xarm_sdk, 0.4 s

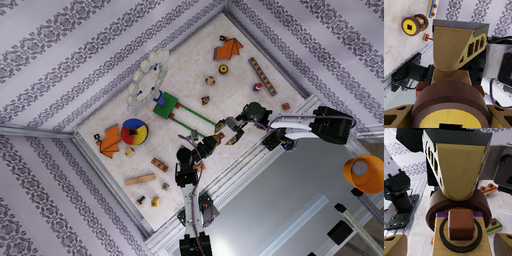R 207 -24 179, -1 100 -6, 98 -1 -21, 65. L 213 4 189, -8 -98 -19, 25 -21 95, 51. Camera 259 98 950, 9 -6 -99, -65 -76 -1
right.set_servo_cartesian([206.6, -23.7, 179.0, -104.7, -77.2, 14.8])
right.set_gripper_position(578)
left.set_servo_cartesian([212.6, 3.7, 188.6, 101.4, 15.3, -1.8])
left.set_gripper_position(453)

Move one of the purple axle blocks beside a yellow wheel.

right.set_servo_cartesian([214.9, -21.9, 183.2, -103.5, -78.5, 12.0])
right.set_gripper_position(586)
left.set_servo_cartesian([212.5, 3.7, 188.5, 101.4, 15.3, -1.8])
left.set_gripper_position(97)
